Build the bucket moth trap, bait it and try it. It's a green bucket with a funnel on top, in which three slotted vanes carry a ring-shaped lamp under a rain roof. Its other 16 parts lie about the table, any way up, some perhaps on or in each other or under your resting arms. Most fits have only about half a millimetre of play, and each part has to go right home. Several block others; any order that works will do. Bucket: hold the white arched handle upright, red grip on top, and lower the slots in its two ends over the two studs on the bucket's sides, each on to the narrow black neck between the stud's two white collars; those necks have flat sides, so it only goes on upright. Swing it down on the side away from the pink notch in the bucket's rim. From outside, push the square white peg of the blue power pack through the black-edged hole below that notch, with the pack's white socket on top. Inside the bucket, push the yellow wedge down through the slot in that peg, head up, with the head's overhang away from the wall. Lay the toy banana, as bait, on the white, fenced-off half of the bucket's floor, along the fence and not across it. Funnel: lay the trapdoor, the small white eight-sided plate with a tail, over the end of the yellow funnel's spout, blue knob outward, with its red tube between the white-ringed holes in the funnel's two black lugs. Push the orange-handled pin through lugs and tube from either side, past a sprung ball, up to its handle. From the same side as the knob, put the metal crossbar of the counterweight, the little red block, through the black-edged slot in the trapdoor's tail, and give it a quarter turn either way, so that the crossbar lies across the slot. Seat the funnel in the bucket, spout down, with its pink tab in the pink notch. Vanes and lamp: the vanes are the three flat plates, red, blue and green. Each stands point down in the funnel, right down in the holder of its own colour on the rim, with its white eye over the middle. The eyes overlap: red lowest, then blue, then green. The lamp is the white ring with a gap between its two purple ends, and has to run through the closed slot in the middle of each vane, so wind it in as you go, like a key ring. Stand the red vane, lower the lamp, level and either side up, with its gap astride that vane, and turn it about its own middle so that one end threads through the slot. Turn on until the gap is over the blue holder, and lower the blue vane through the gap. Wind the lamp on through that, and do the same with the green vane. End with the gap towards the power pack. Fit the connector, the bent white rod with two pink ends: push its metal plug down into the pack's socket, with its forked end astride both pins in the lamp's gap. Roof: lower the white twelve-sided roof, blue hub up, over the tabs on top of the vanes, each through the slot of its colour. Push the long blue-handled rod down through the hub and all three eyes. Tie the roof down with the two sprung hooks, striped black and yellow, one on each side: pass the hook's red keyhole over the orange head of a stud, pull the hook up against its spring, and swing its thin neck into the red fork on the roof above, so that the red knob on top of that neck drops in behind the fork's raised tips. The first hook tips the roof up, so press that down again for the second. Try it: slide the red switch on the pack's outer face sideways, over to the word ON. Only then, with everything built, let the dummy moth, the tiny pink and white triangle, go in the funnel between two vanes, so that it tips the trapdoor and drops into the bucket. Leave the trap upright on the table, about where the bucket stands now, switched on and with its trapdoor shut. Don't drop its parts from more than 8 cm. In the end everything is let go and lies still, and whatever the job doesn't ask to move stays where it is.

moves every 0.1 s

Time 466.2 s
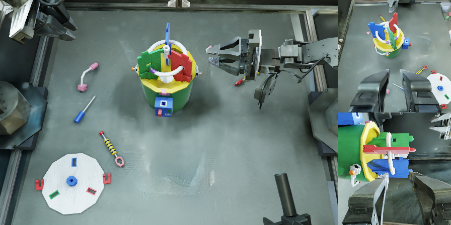C564 R521654361401514509486401499031 L450629357566575499503499600017

R495515509508502504500 L505506503
R493511507502502502500 L503505503
R492509506 L502502502
R490507505 L501502501
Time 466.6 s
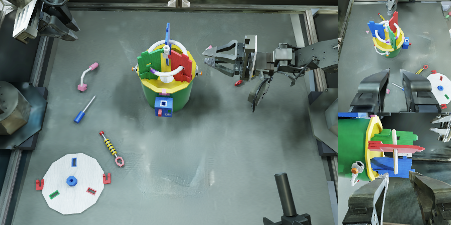C564 R519657362401512511488401494031 L450630358565576498503500600017

R489505505500501500500
R488503503
R488503503
R489503501
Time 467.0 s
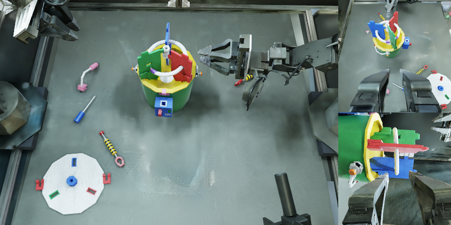C564 R517657364401511511488401493031 L450630358565576498503500600017

R492503501
R494503500
R496502501
R496502500
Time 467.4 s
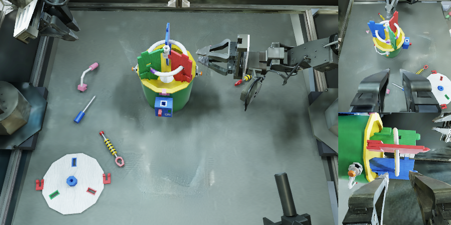C564 R516658364401512511488401493031 L450630358565576498503500600017

R496502500
R497501500
hold
hold
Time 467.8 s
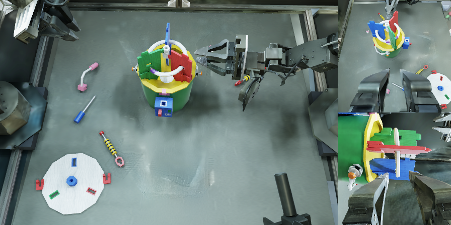C564 R515658364401511512488401494031 L450630358565576498503500600017

hold
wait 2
R494500500
R489501500
R487502500
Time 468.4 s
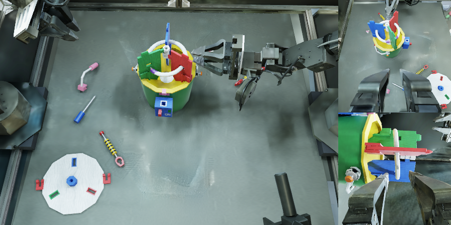C564 R512658364401511512488401494031 L450630358564576498503500600017

R491501500
R493502500
R493501501
R492502501
